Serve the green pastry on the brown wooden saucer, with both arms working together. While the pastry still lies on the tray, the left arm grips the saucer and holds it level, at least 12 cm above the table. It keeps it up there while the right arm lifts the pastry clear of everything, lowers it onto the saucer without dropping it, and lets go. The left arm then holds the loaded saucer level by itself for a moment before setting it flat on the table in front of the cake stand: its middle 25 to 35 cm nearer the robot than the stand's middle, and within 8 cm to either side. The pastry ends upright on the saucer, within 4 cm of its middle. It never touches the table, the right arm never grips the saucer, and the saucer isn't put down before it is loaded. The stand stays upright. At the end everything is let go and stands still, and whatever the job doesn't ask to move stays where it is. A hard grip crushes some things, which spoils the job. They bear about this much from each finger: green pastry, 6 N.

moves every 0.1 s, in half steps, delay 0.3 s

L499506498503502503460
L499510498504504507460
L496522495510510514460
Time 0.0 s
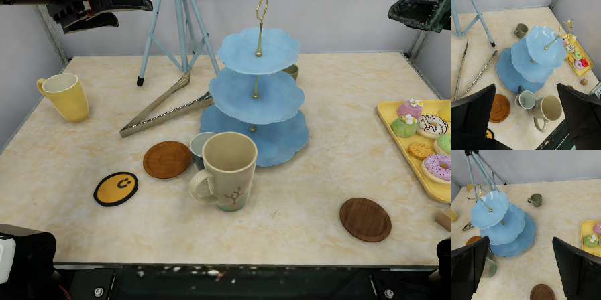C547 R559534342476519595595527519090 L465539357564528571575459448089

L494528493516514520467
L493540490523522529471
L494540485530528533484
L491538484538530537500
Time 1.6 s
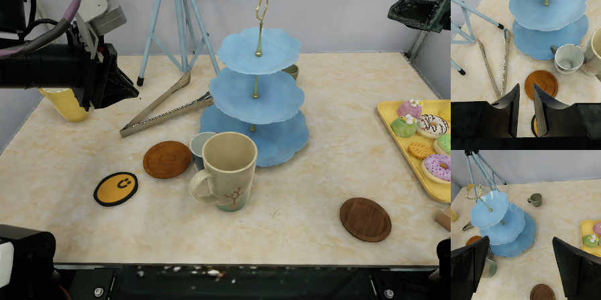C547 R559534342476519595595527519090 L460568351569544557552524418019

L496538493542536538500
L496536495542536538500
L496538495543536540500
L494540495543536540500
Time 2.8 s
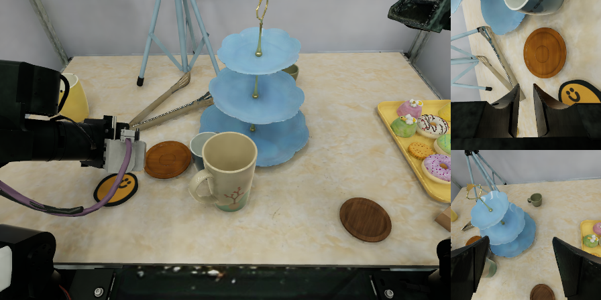C547 R559534342476519595595527519090 L454595344564561548486570430019

L499516504527520521500
L501512502522516517500
L501506504521514515500
L502502506520512513500
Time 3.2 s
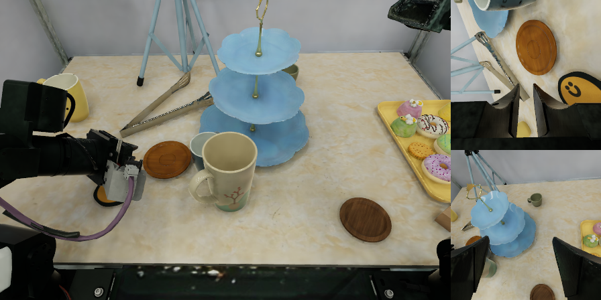C547 R559534342476519595595527519090 L453601344560564548469574441019

L501506504518512511500
L502508501516512512500
L503506503515512510500
L501506504515510510500
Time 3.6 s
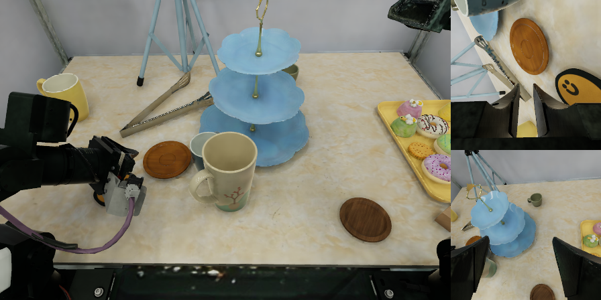C547 R559534342476519595595527519090 L452604343558565549460575448019

L504500505512508507500
L504496505509506504500
L504492505507504502500
L504492505506504500500
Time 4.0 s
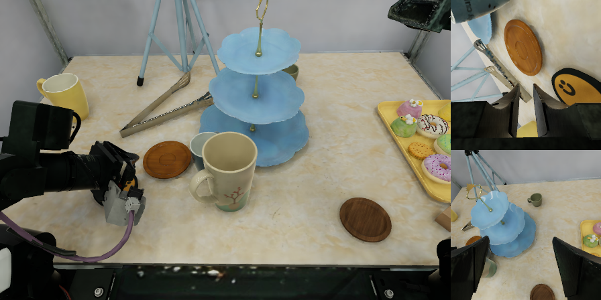C547 R559534342476519595595527519090 L452606343557566549454575453019

L504492505
L506492505
L505494503
L504496501
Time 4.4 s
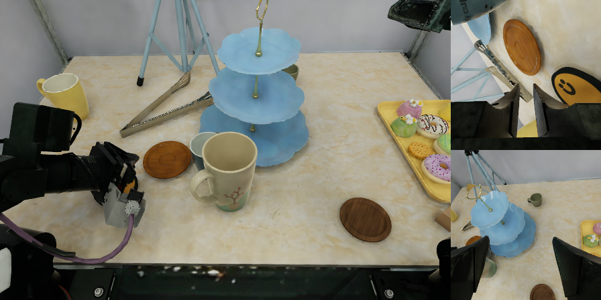C547 R559534342476519595595527519090 L452606343556566550452575455019

hold
hold
hold
hold
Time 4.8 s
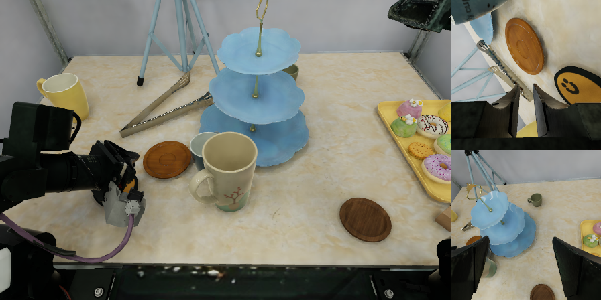C547 R559534342476519595595527519090 L452605343556565551451576457019

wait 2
L502510499
L502520499
L504534499
L504544501
L505542503
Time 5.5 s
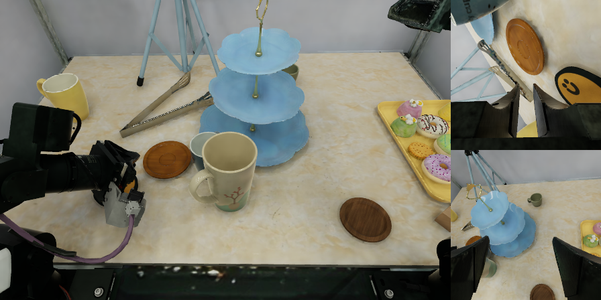C547 R559534342476519595595527519090 L452606343557565551451576457019

L505534509
L506518515506498498500
L506510519508498498500
L508510521506496498500
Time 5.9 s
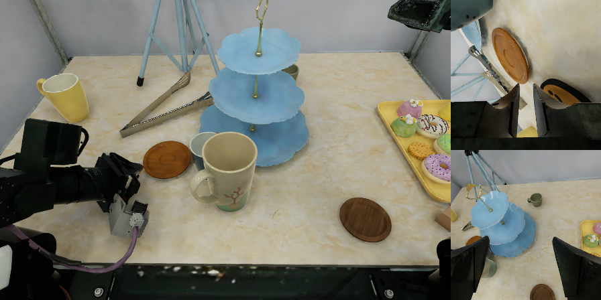C547 R559534342476519595595527519090 L453614341557567548450574455019

L508514521
L509514518
L506516515496492499500
L498516509494490500500
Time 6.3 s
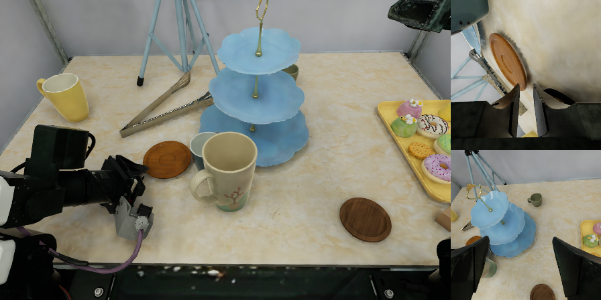C547 R559534342476519595595527519090 L455616344559564549450577460019

L493516504492490502500
L487516500490490503500
L487516498490490503500
L486516496490490503500
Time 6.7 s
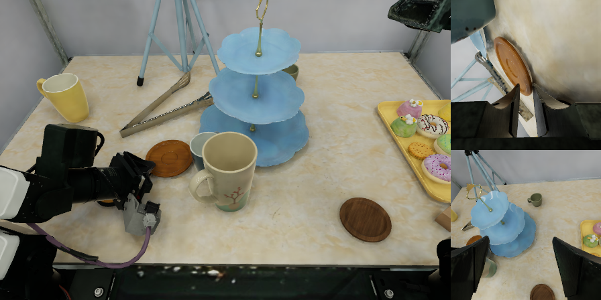C547 R559534342476519595595527519090 L458616346560562550451578463018

L487514498490490503482
L486512496490492503482
L491508496492494502489
L493506496492496502493
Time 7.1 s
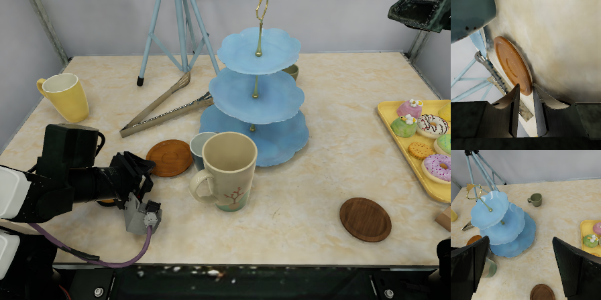C547 R559534342476519595595527519090 L458616346560562551451578462015

L494502495494498502493
L493498498494496502493
L494492500494498502493
L495486504494498502493
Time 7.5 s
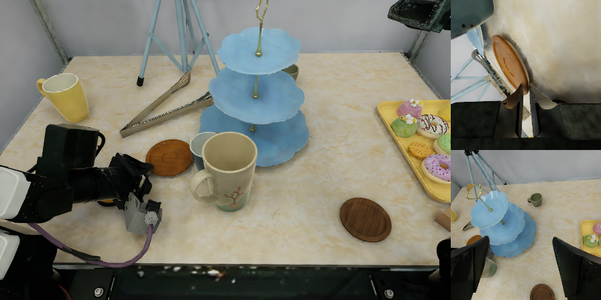C547 R559534342476519595595527519090 L457616346559563551452578460008

L495488506
L498488507
L498490509
L498490509
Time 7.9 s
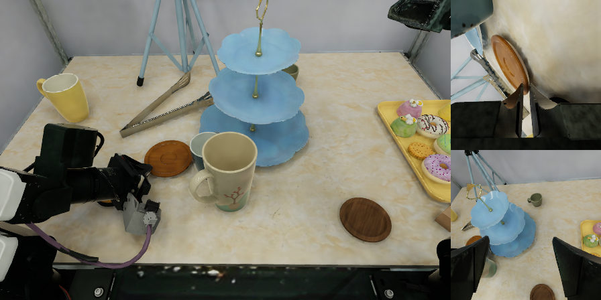C547 R559534342476519595595527519090 L457616345558564550452577458008

L498490509
L498490509
L498492507
L498492507
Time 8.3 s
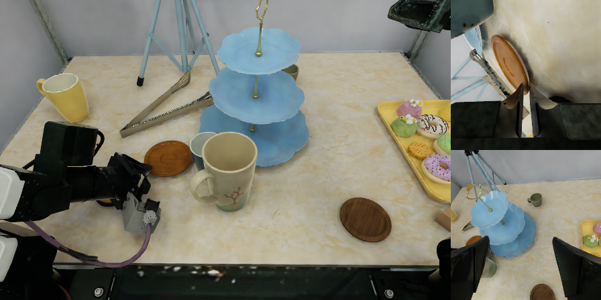C547 R559534342476519595595527519090 L457616345558565550451576458008

L499494504
L501494504
L501494504
L501494504
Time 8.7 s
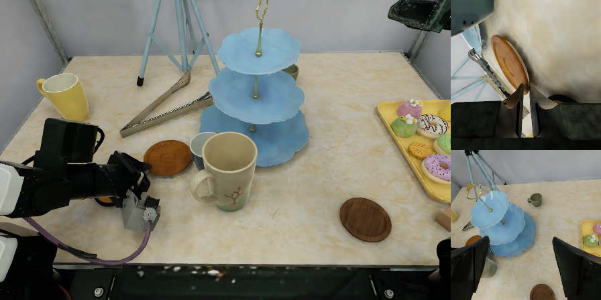C547 R559534342476519595595527519090 L456615346557566549451575456008

L501494504
L503494503
L503494503
L503494503
L503494503
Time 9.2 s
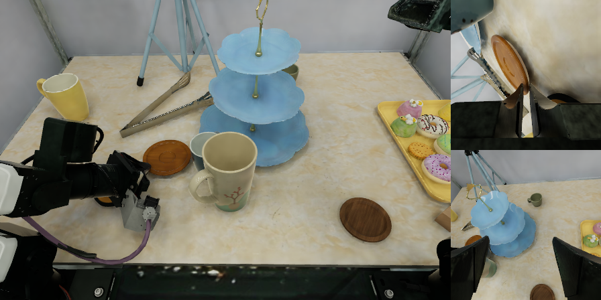C547 R559534342476519595595527519090 L456615346557566549451575456008

L503494503
R505504503496504501477 L503486512
R508510506495506504477 L504478520
R516520512487512506483 L503450524
R522530517482518509500 L503428524
R527540521478522511500 L503414512504504499493
R527542521476522511500 L504412499
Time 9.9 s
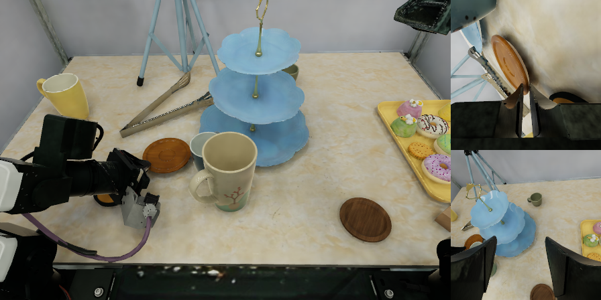C547 R559535342477519595595527518068 L456613348557566550452576456008

R531540520477524513500 L504428484496506499493
R530540518477524513500 L503436480489506499493
R528538517477524513500 L503436480489504499493
R528536517477524515500 L502430485491504498493
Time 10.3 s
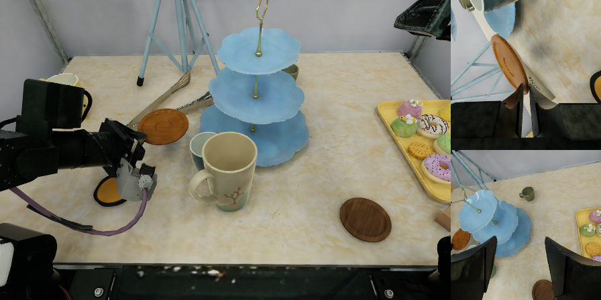C547 R563540345486528595595532505067 L456597353557561555453580461008

R520524511482518511500 L504452486493504498493
R524520512485520513500 L506450486493504498493
R524516512485520513500 L506446486493504498493
R529516514485524513500 L509426487495504497493
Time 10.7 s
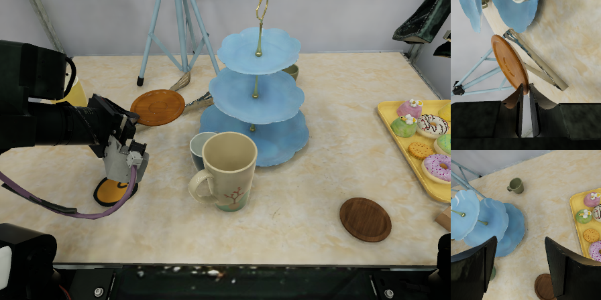C547 R567547349495539592593536490067 L456584352558560555454580461008

R522508510488518510500 L510438491
R520510511489518512500 L525446478497504497493
R524508512487522512500 L537458464494506495493
R532512516485526513500 L550448456494506495493
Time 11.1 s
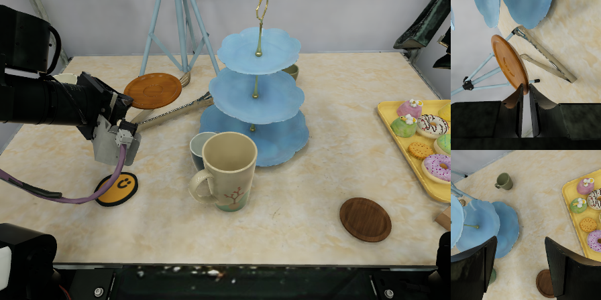C547 R571552351502548588590538477067 L456573352558560555454580462008

R530514518483526513500 L555452453
R532518518483526513500 L557468452498496499493
R532522516481528512500 L560490449496494501493
R524506510488520510500 L533500470494488502493
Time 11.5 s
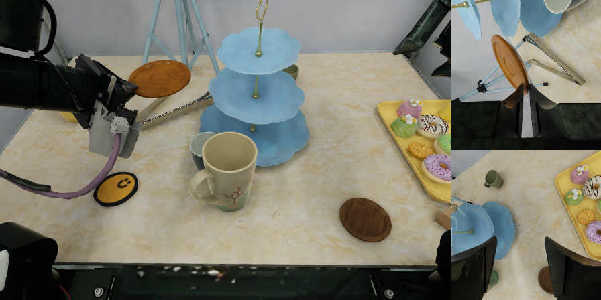C547 R574557354507556582585539465067 L462565347563559551453581465008

R522502510490520509500 L529496479498484501493
R526506511488522510500 L534492480499482498493
R532514516484526511500 L554490465501488498493
R524512512488522508500 L547490474501490496493
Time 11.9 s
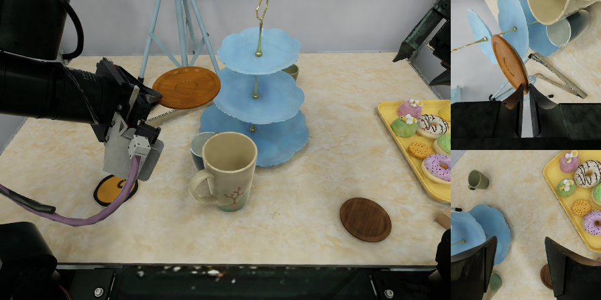C547 R578563357513566574579538452067 L473563337565560546450580467008

R524512510488522508500 L543488483503484495493
R524510510488522508500 L547482484504482493493
R534514515484526509500 L566478470506488492493
R529510512487522506500 L557478475505490490493
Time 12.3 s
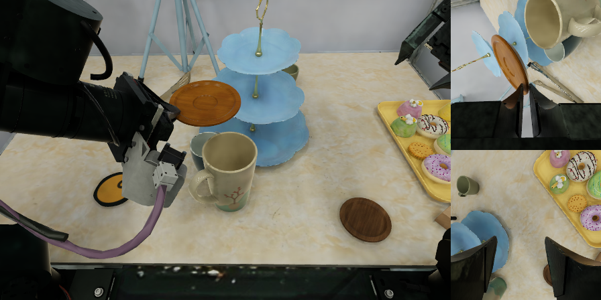C547 R581567359517573567572537442067 L481564329565563543447578467008

R528514511485522506500 L555476480505486488493
R526512509486524508500 L556474479504484486493
R533514513484528509500 L573472466504488486493
R528512509485522506500 L563478473504492486493
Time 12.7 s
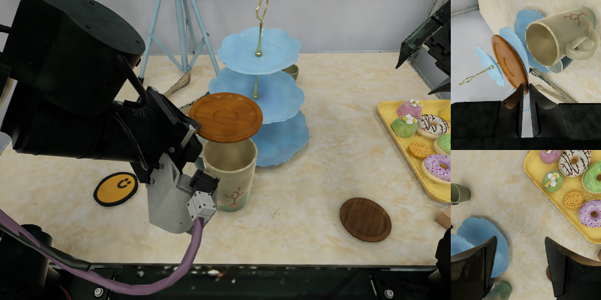C547 R584571361519579559565535432067 L489565322563564543444576467008

R527516507483522507500 L561488474504490486493
R527514507483522507500 L561496474504490486493
R531518514481526508500 L574502462504492486493
R525514507485522506500 L564498469504494486493
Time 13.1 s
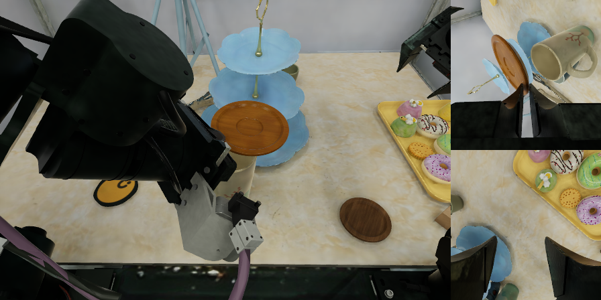C547 R588575364521584550557531424067 L497564316563564543444576468008

R524518505483522507500 L555510475504490484493
R528518504481524508500 L551522481503488482493
R532518509479526508500 L554536478503490482493
R537532514472532510500 L552558472502492487493
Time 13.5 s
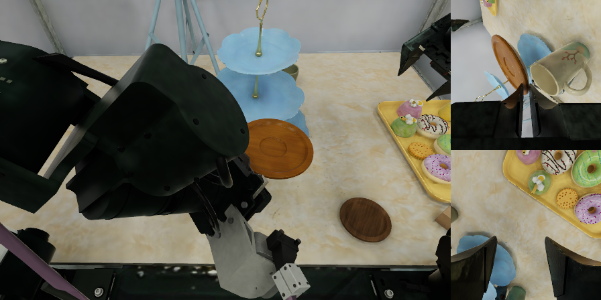C547 R591579367522589541548526416067 L505568310563565542442576470008

R534536511468534513500 L541568477504492491493
R528526504474528510500 L527554486504492491493
R525524499476526509500 L521540492504492491493
R521518494478524509500 L513524496503492489493
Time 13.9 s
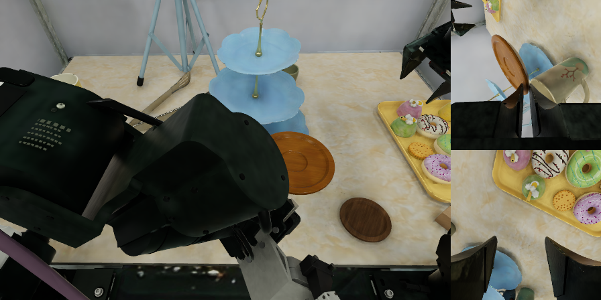C547 R596584370522593529537520409067 L512573306565563543446578469008

R522514498478524509500 L512522497504492491493
R517514495481520508500 L508524498505492494493
R513512488481518508500 L502524499503494497493
R511508486483516507500 L500520500503494497493
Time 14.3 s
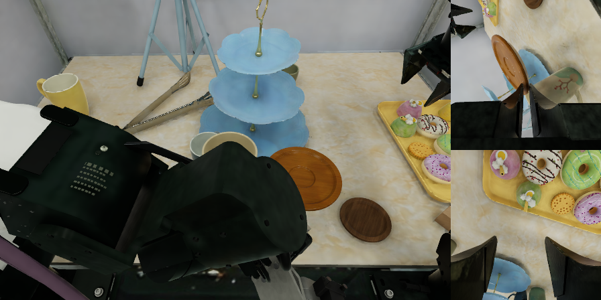C547 R599589374521596517526512404067 L515578304566561543447579468008

R512502490485514504500 L496518501503494497493
R512506490485514504500 L496518501503494497493
R509504487487512504500 L496518501504494499493
R508504485485512504500 L496516501504494499493
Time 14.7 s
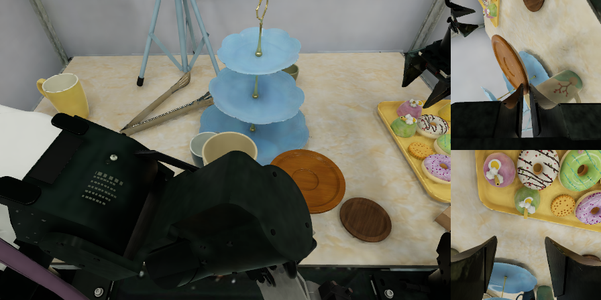C547 R602592375519598510519507402067 L516579304566561543448579468008

R511504486485512504500 L499508502
R509500487487510504500
R506498484488508503500
R500494479490506503500
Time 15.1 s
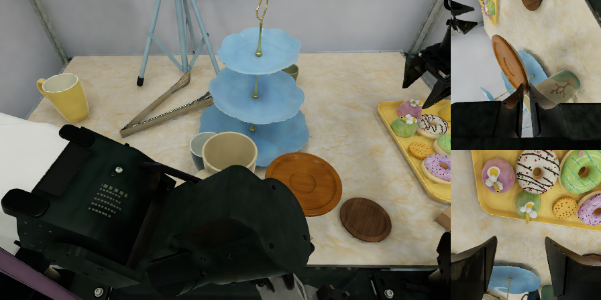C547 R603594377517598506514504401067 L516581304566560545449580468008

R501492481492504500500
R501492483494504500500
R501492483494504500500
R502492485494504500500
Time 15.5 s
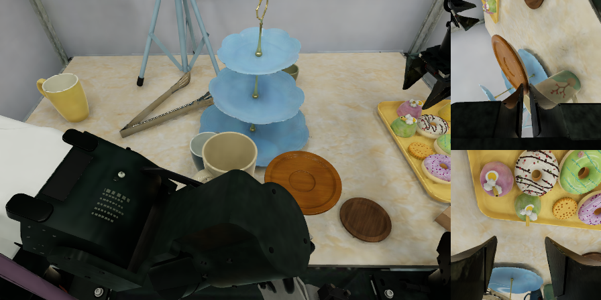C547 R604595377516599504512502401067 L516581304566559547450581468008

R503492489
R504494493
R503498495
hold
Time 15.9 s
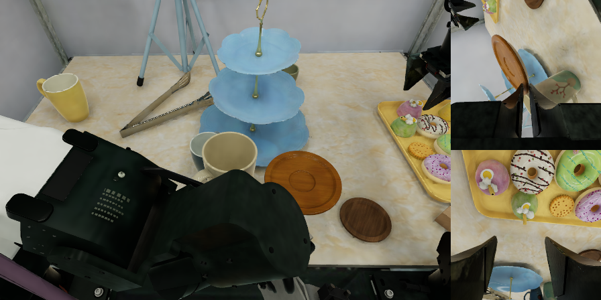C547 R603594376516599501511500401067 L516581304566559547450581468008

hold
hold
hold
R502512501
